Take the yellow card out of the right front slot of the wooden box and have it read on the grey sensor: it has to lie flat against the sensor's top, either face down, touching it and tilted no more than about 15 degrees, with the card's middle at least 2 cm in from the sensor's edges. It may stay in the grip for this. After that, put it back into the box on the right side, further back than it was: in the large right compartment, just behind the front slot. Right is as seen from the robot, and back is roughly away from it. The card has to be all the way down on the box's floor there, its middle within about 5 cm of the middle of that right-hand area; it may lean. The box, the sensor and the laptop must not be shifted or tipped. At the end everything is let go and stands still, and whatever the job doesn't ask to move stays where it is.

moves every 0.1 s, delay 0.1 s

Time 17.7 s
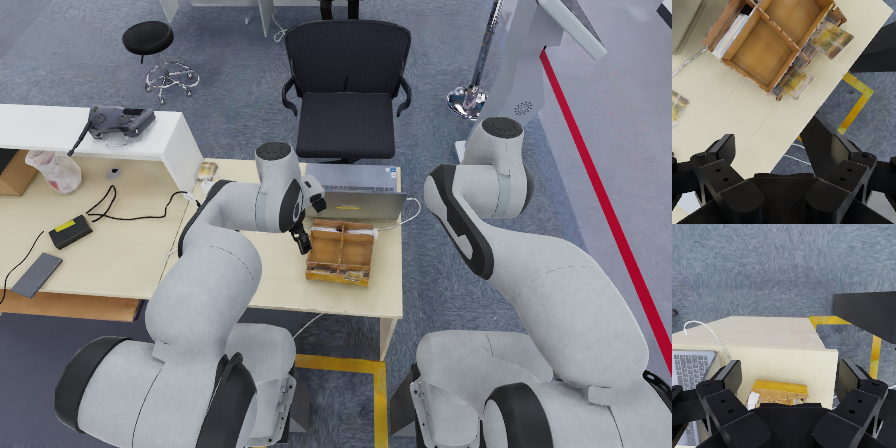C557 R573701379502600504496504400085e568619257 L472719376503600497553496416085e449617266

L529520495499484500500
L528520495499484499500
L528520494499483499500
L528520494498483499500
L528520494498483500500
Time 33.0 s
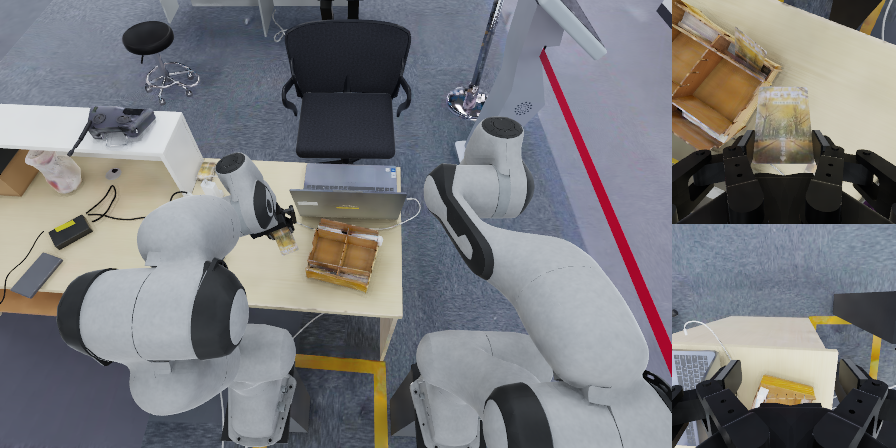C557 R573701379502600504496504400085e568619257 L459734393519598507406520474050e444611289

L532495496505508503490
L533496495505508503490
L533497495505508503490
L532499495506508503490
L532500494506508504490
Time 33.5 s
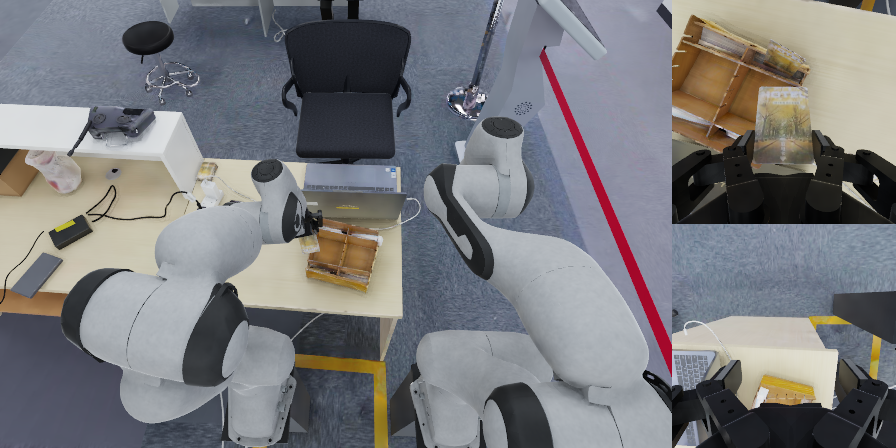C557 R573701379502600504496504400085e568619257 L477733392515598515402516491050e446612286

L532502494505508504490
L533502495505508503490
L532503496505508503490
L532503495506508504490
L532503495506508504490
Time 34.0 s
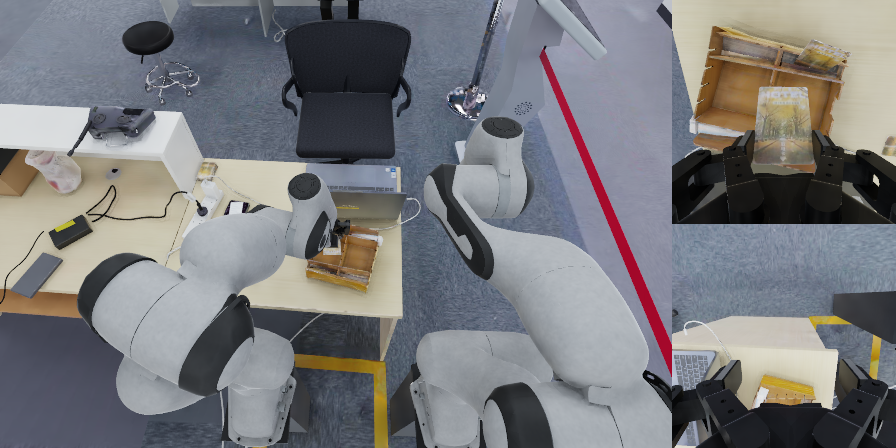C557 R573701379502600504496504400085e568619257 L495734390512596524401510509050e448612287

L533504496506508503490
L531505496505509504490
L528512498505508504490
L524517499505506503490
L513527500503504502490
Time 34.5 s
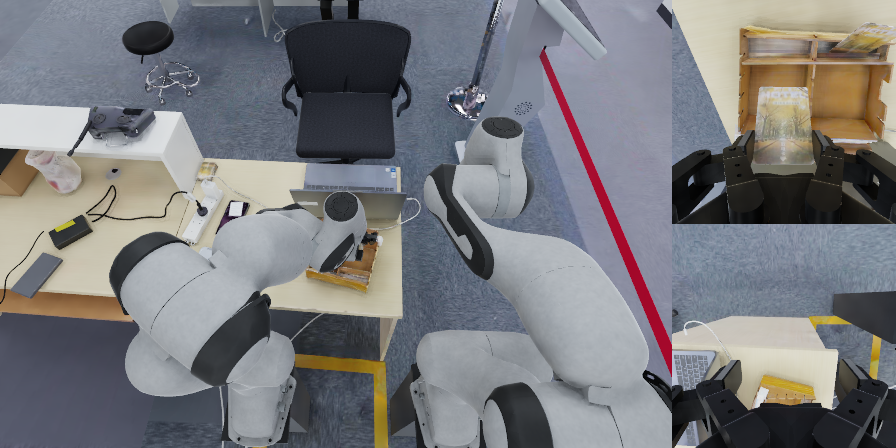C557 R573701379502600504496504400085e568619257 L512738388511594532403503526050e454612293

L503530501
L498519503
L499514503501500501490
L499514501
L498515501
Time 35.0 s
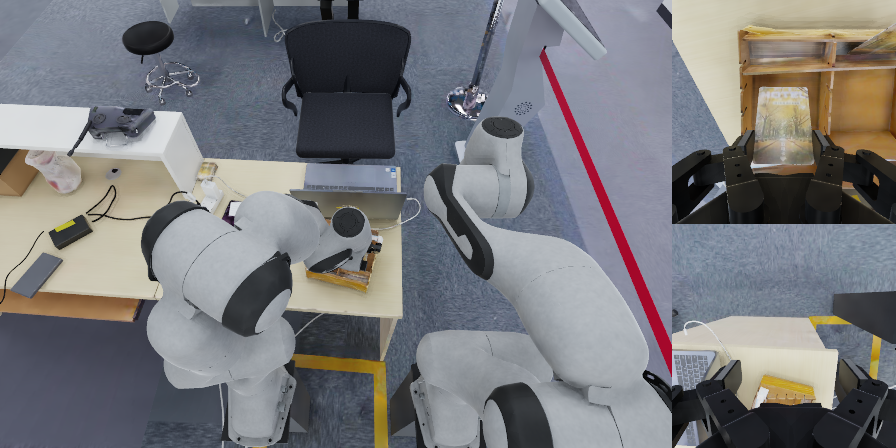C557 R573701379502600504496504400085e568619257 L515749387511594534404501528050e459612307

L497512505
L497510505e520504501
L498510503e537504484
L498510502502500502490e551504471
L496510503502500502490e552504470
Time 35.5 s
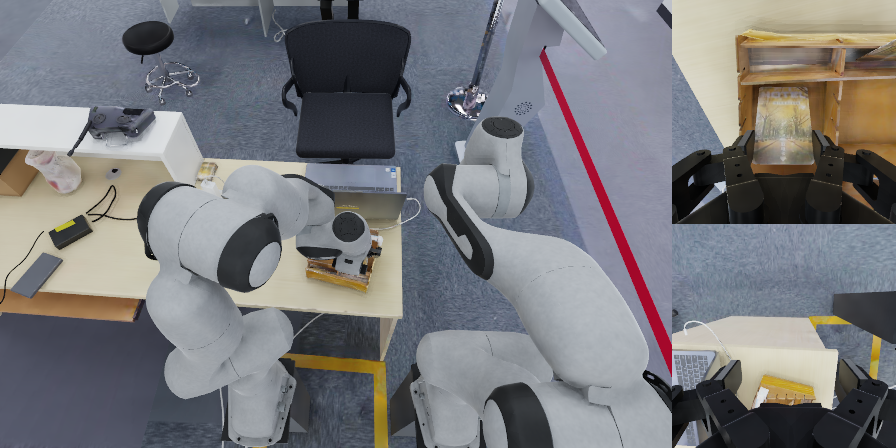C557 R573701379502600504496504400085e568619257 L515754387512594533404502529050e454614319

L493512505e553506472
L494513505e556507472
L495512505e557507469
L496508506502500502490e555505466
L495505506e551504465
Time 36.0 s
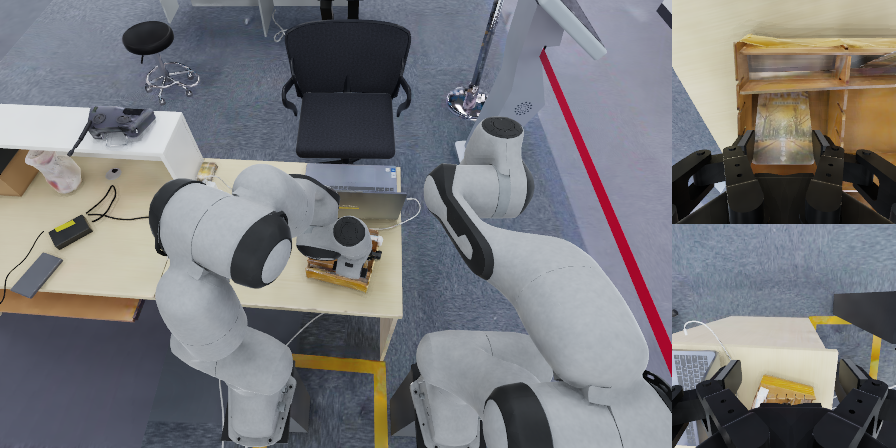C557 R573701379502600504496504400085e568619257 L515757386512594532404502529050e458615321

L495502506e546503464
L496500507e542503465
L497498506e536502466
L497496507e531501468
L497494508503499501490e524501472
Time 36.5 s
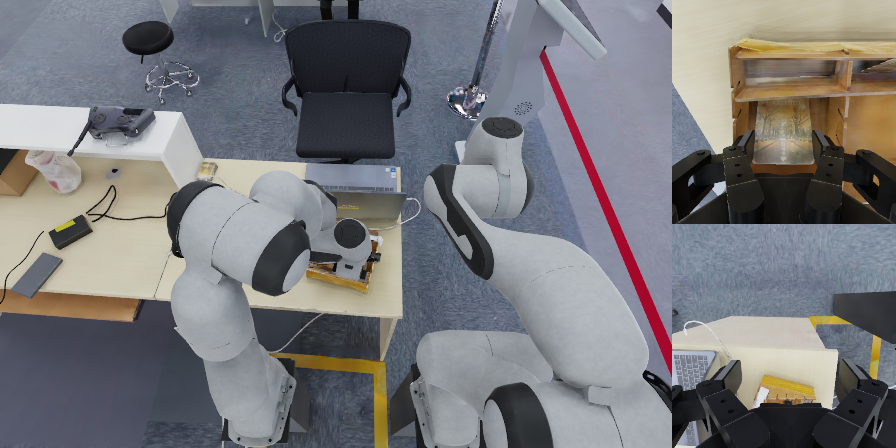C557 R573701379502600504496504400085e568619257 L515760386511594532404501529050e465616319

L497493508503499500490e516500477
L497493507e509500485
L496498503
L496501501
L497499502
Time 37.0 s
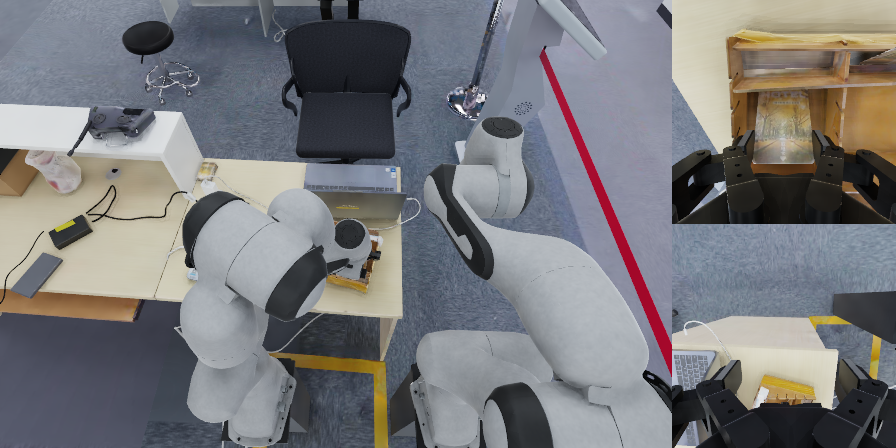C557 R573701379502600504496504400085e568619257 L514758388511593534404501529050e471616312

hold
hold
hold
hold
hold
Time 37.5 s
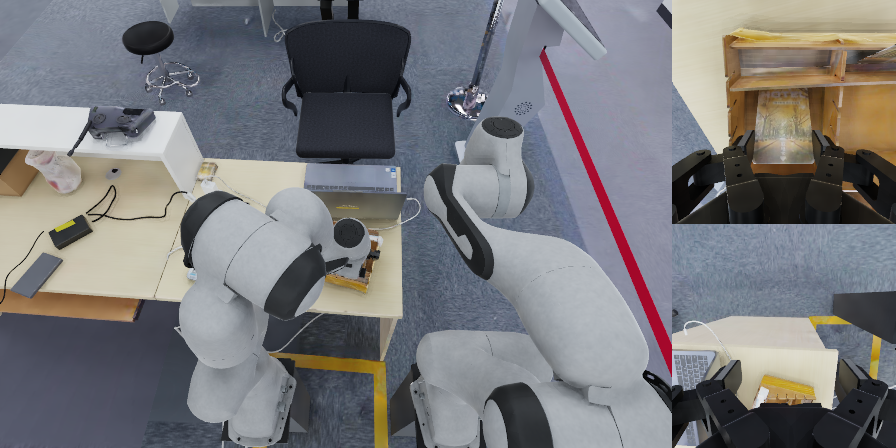C557 R573701379502600504496504400085e568619257 L514758388511593534404500528050e470616312

hold
L499500500500500501514
L499499501500500501507
L500498501500500500507
L499498500
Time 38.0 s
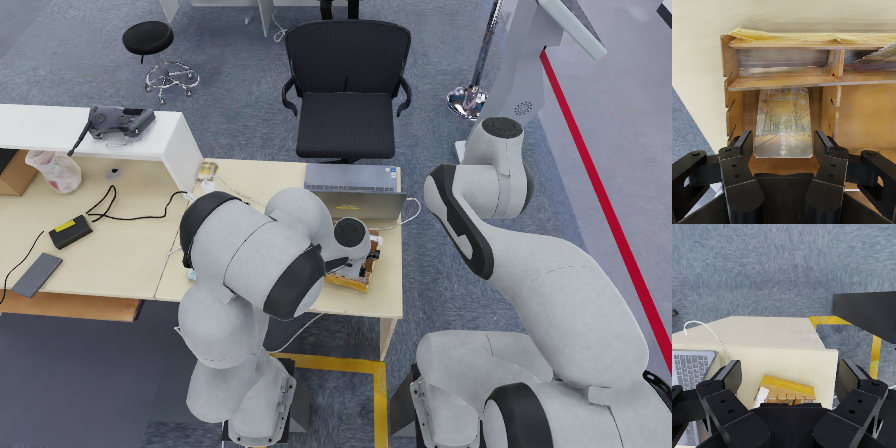C557 R573701379502600504496504400085e568619257 L514758388510593534404500528056e469616312

L499490499
L500480499
L508482501
L510489504e483497506
L512493504
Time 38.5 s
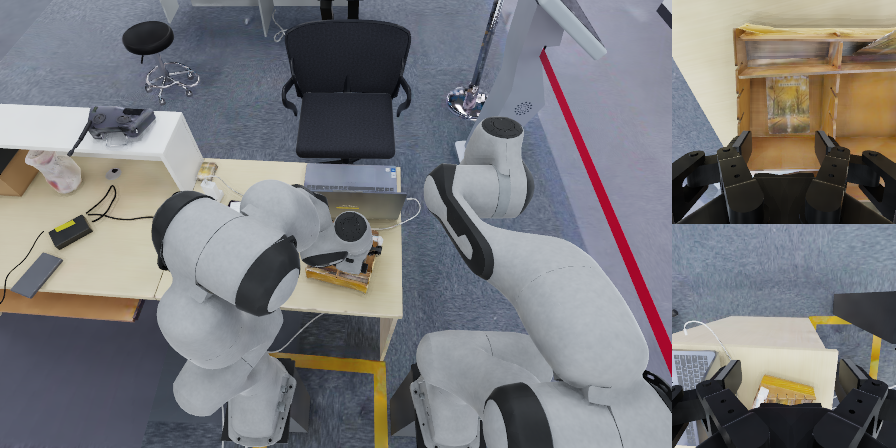C557 R573701379502600504496504400085e568619257 L516752389510593534404500529057e461614312

L509497502
L507500501
L506501503
L506502503
L507502502
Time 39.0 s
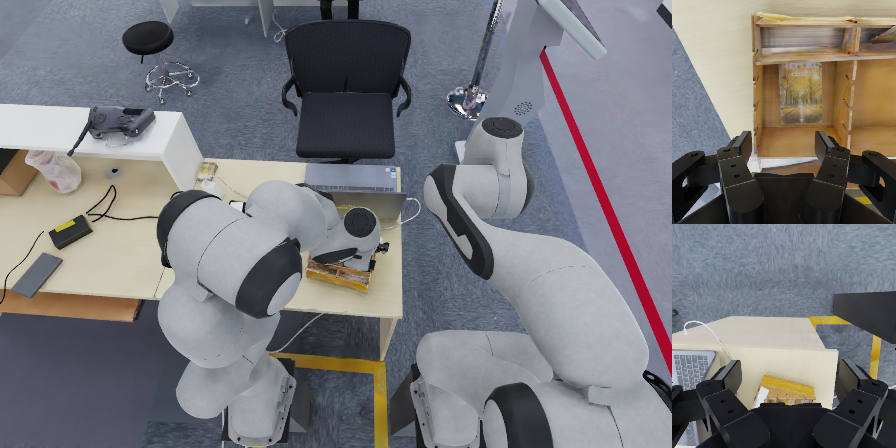C557 R573701379502600504496504400085e568619257 L520751390510594534404500528057e463614312

L507502502
L505502503
L502501502
hold
hold
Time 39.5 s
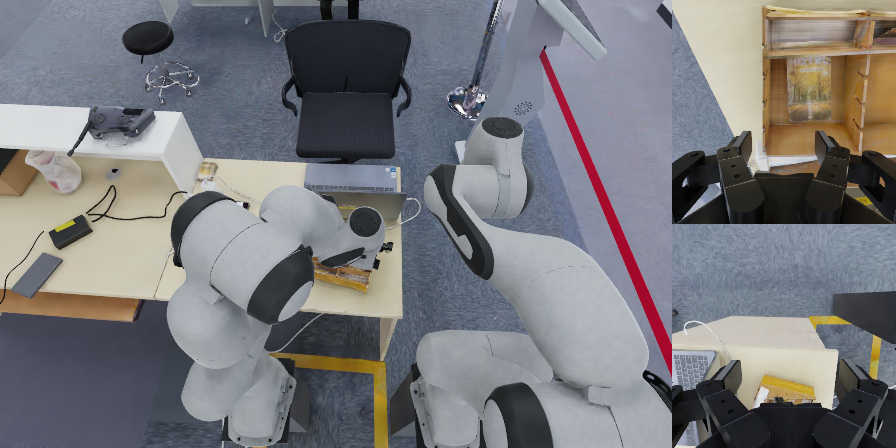C557 R573701379502600504496504400085e568619257 L522751391510594534404500528057e468615311

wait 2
L500509500
L499517500
L498523501
L500520500
L502510501
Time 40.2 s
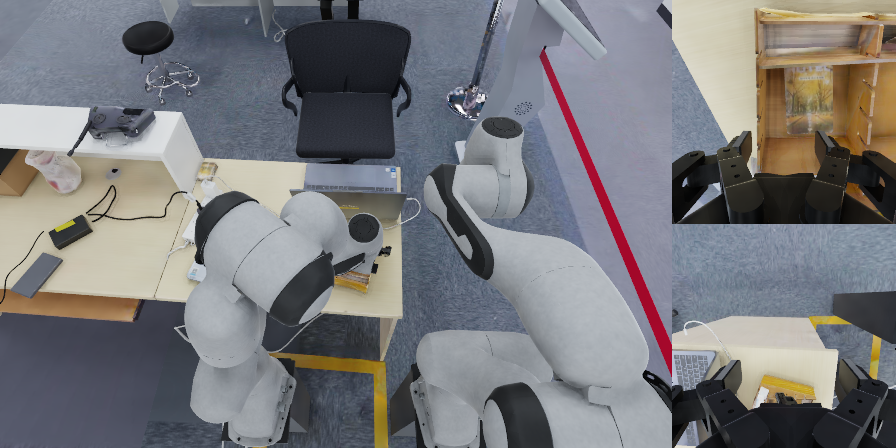C557 R573701379502600504496504400085e568619257 L522758391510593534404500529057e474617312

L498505502
L496503502
L494503505500497500500
L495502507500494500500
L499501505500496500500
